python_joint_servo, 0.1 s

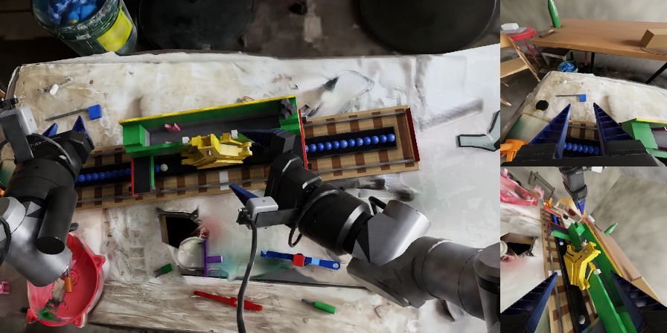R joints -39 -44 91 -70 127 41 46, 360 -49 97, 49 84 -22, 72 -25 65, 103. L joints -9 38 -41 -109 -31 62 8, 427 259 128, 83 22 -52, 25 -97 0, 46. Camera 142 -205 855, 26 17 -95, 3 -99 -17
right.servo_j([-0.673, -0.774, 1.587, -1.230, 2.221, 0.717, 0.802])
right.gripper.move(0.103)
left.servo_j([-0.149, 0.669, -0.719, -1.895, -0.533, 1.087, 0.135])
left.gripper.move(0.046)

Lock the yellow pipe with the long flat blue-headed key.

left.servo_j([-0.150, 0.647, -0.731, -1.829, -0.565, 1.047, 0.104])
